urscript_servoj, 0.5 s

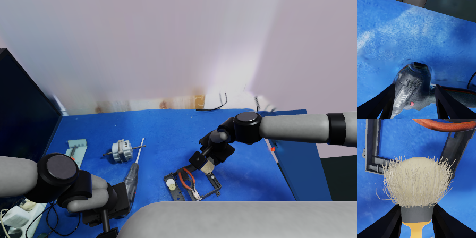R joints -50 42 -81 -111 -31 24 -66, 391 -63 81, -3 1 -100, 75 66 -1, 34. L joints -85 75 -126 -122 -50 -9 -38, 206 235 114, -2 1 -100, -36 93 1, 47. Torso joints 638. Base. Camera 62 61 643, 69 0 -73, 0 -100 0
servoj([-0.8715, 0.7318, -1.4187, -1.9337, -0.5352, 0.4121, -1.1478]) # right
rq_move(159) # right
servoj([-1.4750, 1.3153, -2.1973, -2.1365, -0.8684, -0.1628, -0.6678]) # left
rq_move(122) # left
set_torso([0.638])
set_base([0.000, 0.000, 0.0000])

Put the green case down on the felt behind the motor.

servoj([-0.8736, 0.7686, -1.5100, -2.0862, -0.5478, 0.6471, -1.1165]) # right
rq_move(199) # right
servoj([-1.3895, 1.4844, -2.1357, -2.0823, -1.1060, -0.3264, -0.5440]) # left
rq_move(124) # left
set_base([0.000, 0.000, 0.0004])
